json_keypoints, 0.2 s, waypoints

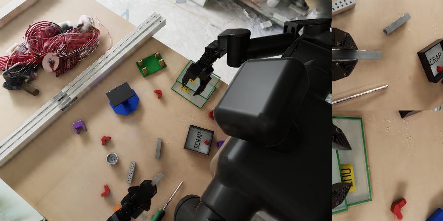R 278 -180 21, 5 41 -91, 100 -8 1, 60. L 147 270 56, -5 -50 -87, -99 11 -1, 18. Camera 137 185 964, 17 -22 -96, -79 -62 0
{"right": {"points": [272.6, -229.7, 130.0, 238.7, -177.0, 20.3, 318.0, -183.7, 21.4]}, "left": {"points": [153.7, 329.6, 160.4, 128.6, 272.1, 56.3, 166.3, 267.7, 56.6]}}

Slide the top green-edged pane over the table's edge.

{"right": {"points": [271.5, -236.6, 127.5, 237.1, -184.5, 17.4, 317.0, -191.8, 18.3]}, "left": {"points": [153.7, 329.4, 160.3, 137.4, 270.9, 56.4, 157.3, 268.6, 56.5]}}
